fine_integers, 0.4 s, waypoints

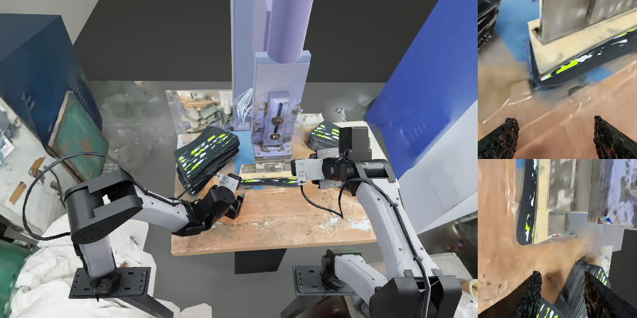R 267 -256 176, 57 30 -77, 78 9 62, 34. L 260 -37 32, 72 -43 -55, -48 -88 6, 58. Camera -176 -43 853, 57 -1 -82, -1 -100 0
26747,-25621,17567,17289,21069,9096,3441,25999,-3727,3236,24711,-5922,13043,5777

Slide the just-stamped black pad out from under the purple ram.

25486,-26383,12541,21087,19315,10504,4338,28800,-5988,2911,23683,-5979,13261,5746
